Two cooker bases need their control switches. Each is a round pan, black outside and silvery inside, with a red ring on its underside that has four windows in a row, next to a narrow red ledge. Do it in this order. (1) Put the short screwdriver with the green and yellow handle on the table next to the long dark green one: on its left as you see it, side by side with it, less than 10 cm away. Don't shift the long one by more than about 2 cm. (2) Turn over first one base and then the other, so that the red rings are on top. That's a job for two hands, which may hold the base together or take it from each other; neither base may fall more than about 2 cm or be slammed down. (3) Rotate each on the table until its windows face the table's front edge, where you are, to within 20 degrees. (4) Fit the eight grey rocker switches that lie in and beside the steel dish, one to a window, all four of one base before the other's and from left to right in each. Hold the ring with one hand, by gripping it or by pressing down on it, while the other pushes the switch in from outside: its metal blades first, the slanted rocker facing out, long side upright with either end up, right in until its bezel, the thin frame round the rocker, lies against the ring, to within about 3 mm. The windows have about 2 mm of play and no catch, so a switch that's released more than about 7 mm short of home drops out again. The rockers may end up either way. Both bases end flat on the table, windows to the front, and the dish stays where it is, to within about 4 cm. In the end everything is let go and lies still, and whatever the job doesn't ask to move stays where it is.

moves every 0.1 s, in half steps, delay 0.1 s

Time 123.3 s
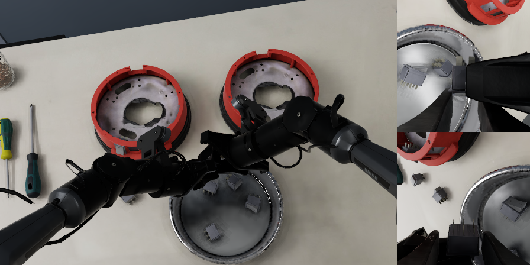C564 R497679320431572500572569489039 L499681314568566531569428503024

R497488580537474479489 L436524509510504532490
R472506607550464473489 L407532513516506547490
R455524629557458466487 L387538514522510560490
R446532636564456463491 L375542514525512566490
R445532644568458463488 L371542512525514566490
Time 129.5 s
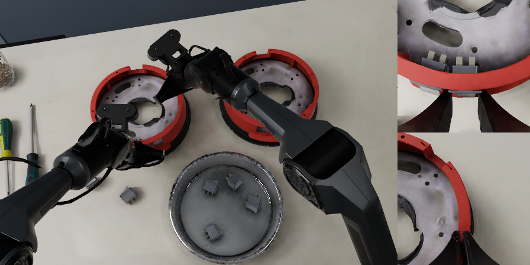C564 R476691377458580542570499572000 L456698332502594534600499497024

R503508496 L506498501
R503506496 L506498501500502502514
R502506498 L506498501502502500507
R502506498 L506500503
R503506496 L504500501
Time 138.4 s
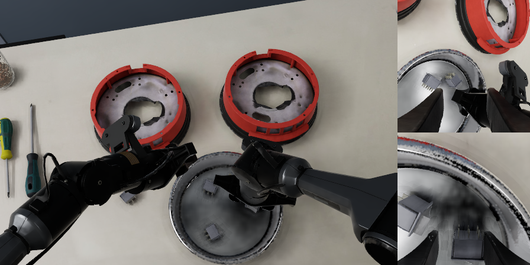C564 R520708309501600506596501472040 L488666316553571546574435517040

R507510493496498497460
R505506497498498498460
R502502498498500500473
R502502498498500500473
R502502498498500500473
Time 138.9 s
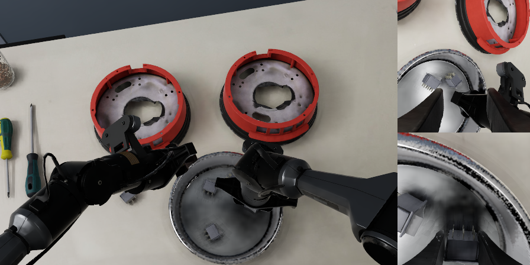C564 R521709309502600506596500473028 L488666316553571546574435517040

R500488498 L491500491
R500474498 L481500481500498500500
R493440503499502506490 L473502474
R486404510500504514490 L472502472500496498500
R461380529502502541490 L496506497
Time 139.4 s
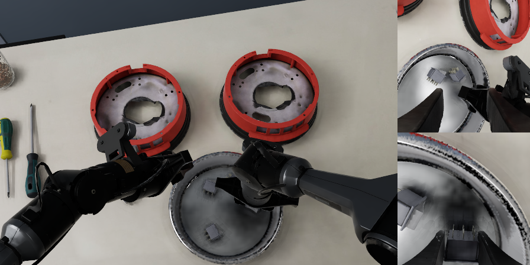C564 R521703309501600505597501474028 L485667312553572545574435517040

R442372540501500561490 L519508525502500498500
R419380555501492579490 L536514548
R404388563504486587490 L544520559
R393412569508482588490 L538520548
R388428577514480585490 L527516534
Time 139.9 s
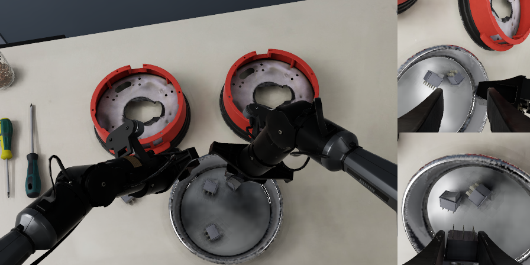C564 R506683318453588501586546478028 L490671317553572545574435517040

R407454567513484566490 L515508522
R430472555511490550490 L508502517
R461478535508496529490 L504498515
R479478521508500517490 L504498513
R492478515505502509490 L504498513
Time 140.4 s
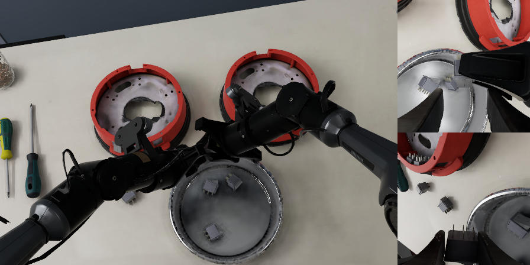C564 R493680326428570499569571487028 L491672318553572545574435517040

R496480514505502505490 L502498512
R496482514503502505490 L503498510
R496482514503504505490 L501498506
R497484510
R497488506
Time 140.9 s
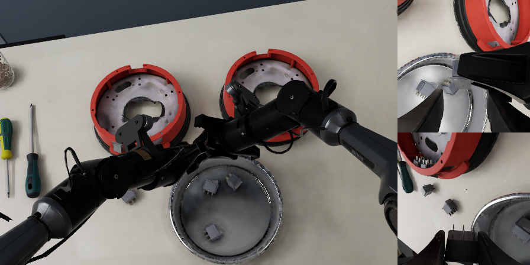C564 R493679327427569500568572487028 L492672320553571546573434516040

R499490504
R500492502
R500494502
R500496500
hold
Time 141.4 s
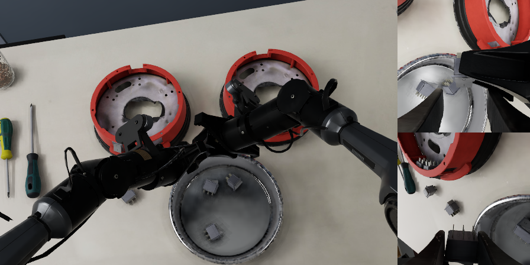C564 R492678328427568501568573487028 L492672320553571546573434516040

hold
hold
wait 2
L503506505498500502500
L505510509
L509516509494500499500
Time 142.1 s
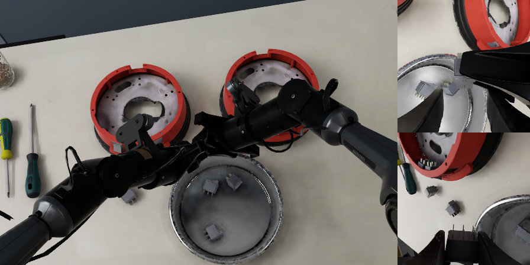C564 R492678328427568501567573487028 L492672321553571546573434517040

L509518507494502499500
L509518507494504499500
R499500496 L509514505494504499500
R499500496 L508510503
R499500494 L505508505
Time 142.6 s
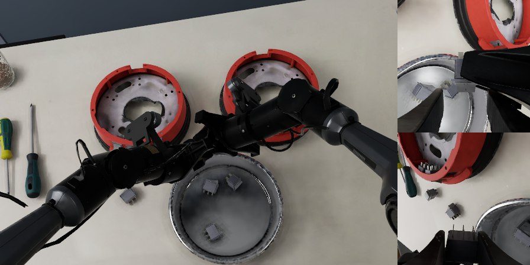C564 R493678329427568503567573487028 L495676322554572543574435517040

R499500494 L505510507496502499500
R499500496 L503508505
R499500496 L501504504
hold
L497498504
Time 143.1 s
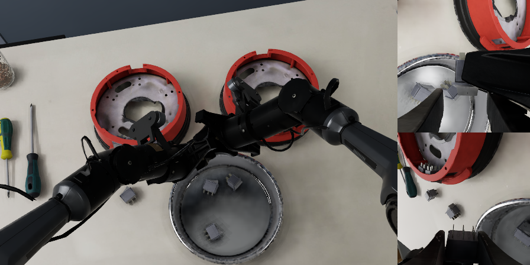C564 R493678329427568503567573487028 L496678322555573541574435517040

L495498503
L495498503
L497498504
L497498504
L497498504
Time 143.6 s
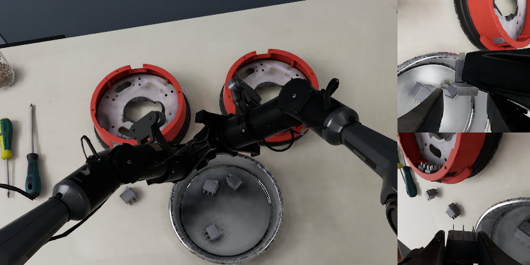C564 R493678329427568503567573487028 L496678322555573540574435517040

L497498504500498500460
L497498504500498500460
L498500500500498500475
L498502500500498502477
L498502500500498502477
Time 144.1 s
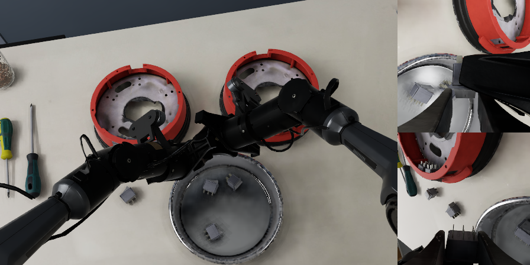C564 R493678329427568502567573487028 L496677323555573541574435517024

L498502500500498500477
hold
hold
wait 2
R500502500500500500514
R500502500500500500512
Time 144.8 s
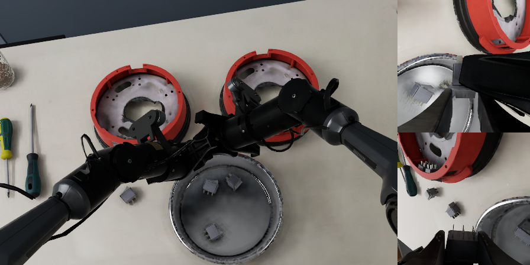C564 R493678329427568502567573487029 L496677323555573541574435518024

R510492501500498500509
R518486503 L505498497
R522478517511494494500 L501502494499504504490
R523476536520488489500 L495506491499504510490
R504488569537478479489 L477518489501502522490
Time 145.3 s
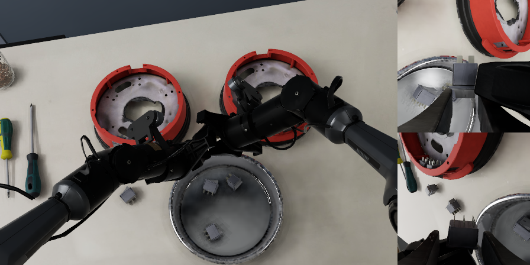C564 R494675329428569501569572493038 L495678323553574542575436519024

R484504595551470471489 L462528486503504535490
R467524615560464464487 L450534483508504546490
R457534619564460461491 L444540480509506550490
R453536629570462460488 L440542479513506552490
R452532635572464460491 L436542479517506553490
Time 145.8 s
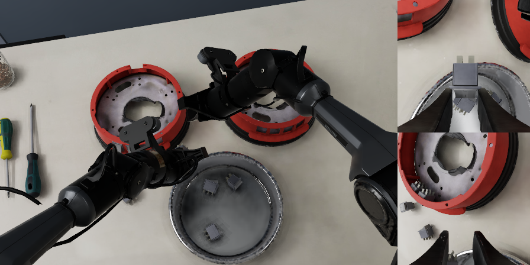C564 R487678349443581512579549537016 L484686322530584546590459515024

R452530637572466462491 L432542480519508551490
R452530639572468462494 L430542482521508550490
R461534618561474468492 L431538486522510546490
R470536597550478475500 L433534490522512542490
R485540561533486484500 L443526506518510531490
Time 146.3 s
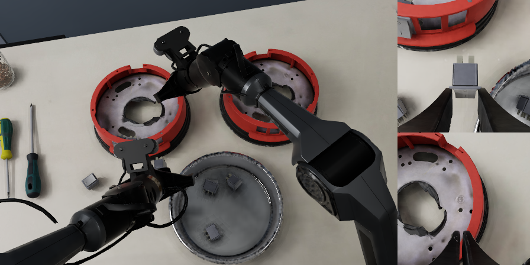C564 R478686371458583536574508567000 L471694318508582556599487505024

R495542538521494493500 L453518519515508522490
R497532522512498500500 L467510532510504516490
R498528514508500501500 L476508537505500509490
R498518512 L485506532503500507490
R499514510 L492500527
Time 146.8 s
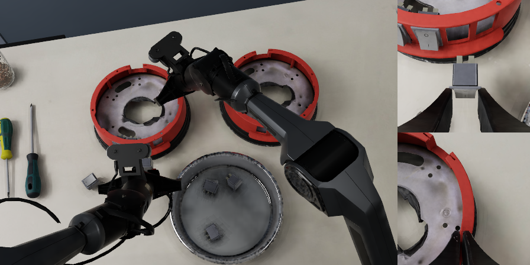C564 R477691375459582541571500570000 L465697322503580560600495502024

R501514508 L495498518503502505490
R501514508 L496498512503502505490
R501514508 L497496510503502505490
R501514508 L497498508
R501514506 L497498508
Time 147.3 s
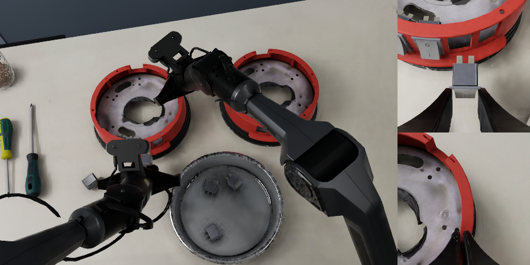C564 R477691375459581542571499570000 L465697324504580561600495501024

R504512503 L497498508
R504512501 L497498506
R504512499 L497498504
R505510497 L495498503
R505510497 L496498501
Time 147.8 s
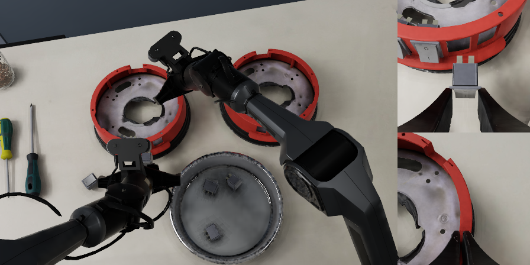C564 R477691376459580543572499570000 L465697325503579561600496500024

R503510496
R503510496
R503508496
R502508498
R503508496
R502508498
R502508498
R502506498 L501500506
R503506496 L498500512500498500490
R503506496 L500502514
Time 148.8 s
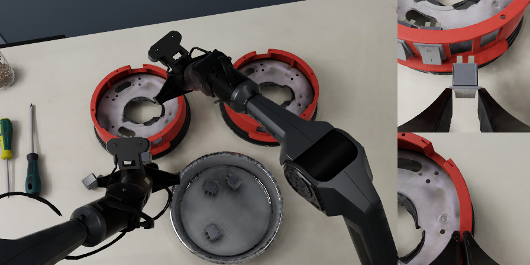C564 R477691376459580543572499570000 L465697326503579562600496500024

R502506498 L496502514500496500490
R502506498 L494504511
R503506496 L494502511
R501506496 L495502509500496500490
R501506496 L497502510
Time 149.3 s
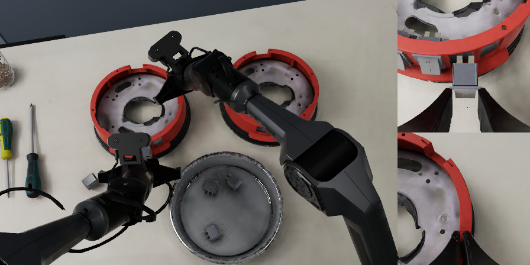C564 R477691376459580543572499570000 L464697328502578562600496502024

R503506496 L499502508500496498490
R502506498 L499502508
R502506498 L497502506
R503506496 L493502505
R503506496 L491504505498498500490
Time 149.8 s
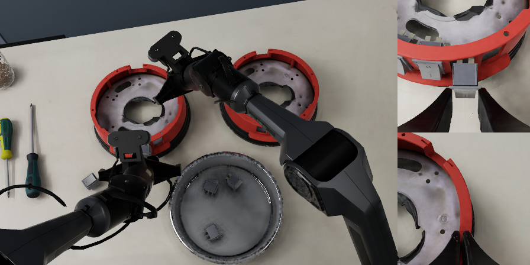C564 R477691376459580543572499570000 L464697329501578562600496503024

R502506498 L493504505
R502506498 L495504503498498500490
R503506496 L495504503
R501506496 L495504505
R501506496 L495504503
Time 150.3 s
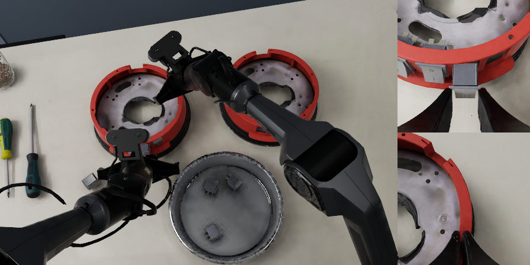C564 R477691376459580543572499570000 L463698330500578562600496504024

R502506498 L496502501
R502506498 L496502501
R502506498 L496502501
R502506498 L496504501
R503506496 L498502502
